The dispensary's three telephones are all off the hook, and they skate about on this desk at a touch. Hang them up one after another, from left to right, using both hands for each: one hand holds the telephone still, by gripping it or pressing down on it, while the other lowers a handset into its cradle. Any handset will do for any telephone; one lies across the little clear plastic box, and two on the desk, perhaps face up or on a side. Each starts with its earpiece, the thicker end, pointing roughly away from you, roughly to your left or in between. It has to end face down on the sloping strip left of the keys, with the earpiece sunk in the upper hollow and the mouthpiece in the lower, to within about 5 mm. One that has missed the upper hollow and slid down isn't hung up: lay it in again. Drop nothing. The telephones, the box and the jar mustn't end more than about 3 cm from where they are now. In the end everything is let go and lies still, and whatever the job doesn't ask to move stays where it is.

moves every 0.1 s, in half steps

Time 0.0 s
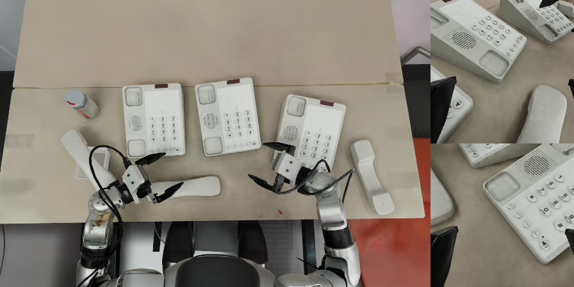C577 R528691285420544542544494590085e573676220 L476686277583525551555488417086e435679208

R496500502 L489500501497484500490
R493500502497500500500 L479498504494468501490
R488500503 L462492506492458501494
R488502503 L453488509493456502500
R485500503497498500500 L441488510492454501500
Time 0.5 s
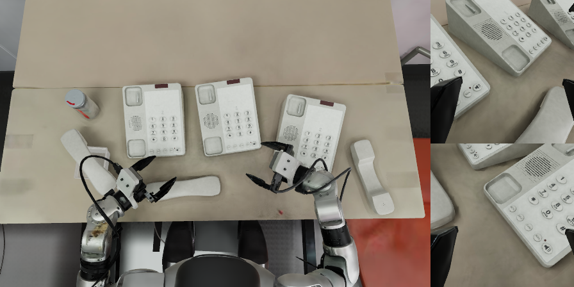C577 R527691285420544541544495590085e572676221 L470686278567529568573484434077e436679203

R484500505 L437490510492454501500
R484500505 L431490510490456503500
R482504504496500499500 L430492509490456503500
R481502505 L427492509489454504500
R478500506 L427494509489454504500
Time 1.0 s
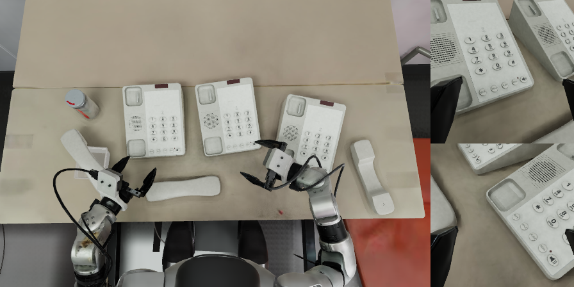C577 R523691286420545539543497590085e571677224 L455685281540536584592482464077e437680200

R476502504497498498500 L427492509489454504500
R476502504 L428492508489454504500
R475502506 L428494508489456504500e491496515
R474502505497500498500 L430496506488456506500e488494519
R474502505 L428496508488454503500
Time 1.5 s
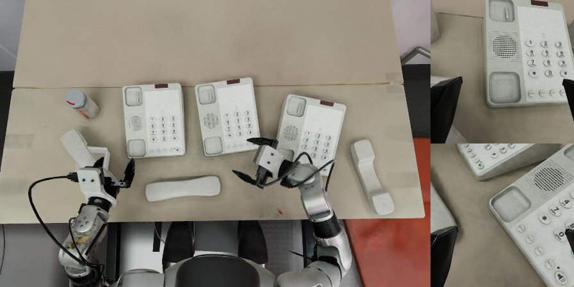C577 R518691287420546538542498591085e569677227 L441684283513543589598484494077e436680203

R475502503497500498500 L428496508488454503500
R475502506497500498500 L430498506486454505500
R475500506 L432498506487456507500
R476500504495500496500 L438498505488456506500
R479502504 L449502504488462506500
